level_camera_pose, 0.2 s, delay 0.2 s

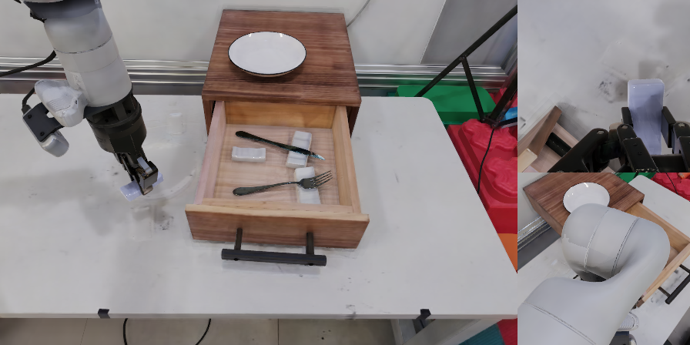R -210 512 401, 0 100 0, -69 0 72, 31. Camera 622, 1 77 64, 100 -1 0
R448628350500600500431500572031

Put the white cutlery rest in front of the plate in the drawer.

R461618355500600501451500587000
